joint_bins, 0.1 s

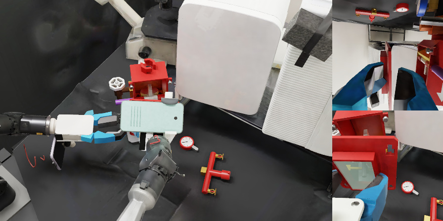R joints 15 65 -52 42 33 91, 356 -83 218, 69 48 -54, 54 -84 -5, 68. L joints -1 77 -24 69 -56 -88, 318 3 181, 59 -80 -14, 80 59 -2, 26. Camera -191 -482 1119, 53 34 -78, 54 -84 0

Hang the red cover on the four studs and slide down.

127 133 126 138 129 114 52 116 115 131 116 150 127 50
